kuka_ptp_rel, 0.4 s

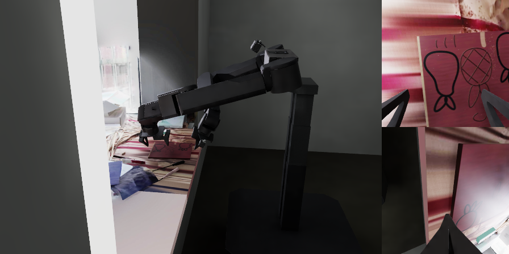R joints -65 13 110 -102 -35 -9 86, 356 -1 29, 43 -13 -89, 90 11 42, 0. L joints 73 -3 -103 26 63 -64 -28, 542 5 38, -11 -42 -90, -99 3 11, 100. Camera 158 1499 686, 14 -93 -34, -99 -15 0

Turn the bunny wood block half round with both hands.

R: PTP_REL {A1 -1.98, A2 -0.81, A3 3.31, A4 -0.31, A5 -2.00, A6 -2.95, A7 -1.84}
L: PTP_REL {A1 0.00, A2 0.23, A3 0.06, A4 -0.54, A5 -0.29, A6 -0.34, A7 0.26}
L: GRIP(100.0)
